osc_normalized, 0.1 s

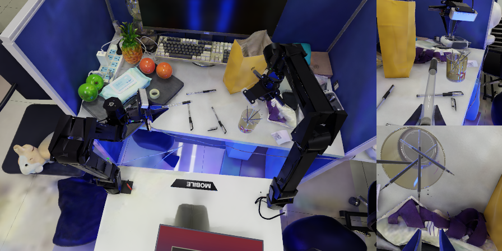R 364 -242 175, 8 -1 -100, 81 59 6, 15. L 276 136 178, 34 -94 0, -94 -34 2, 8. Camera -176 14 894, 47 3 -88, 9 -100 1

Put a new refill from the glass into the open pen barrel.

[-0.005, 0.001, -0.015, 0.000, 0.017, -0.006, 0.64, 0.000, 0.000, 0.000, 0.000, 0.000, 0.000, 1.00]
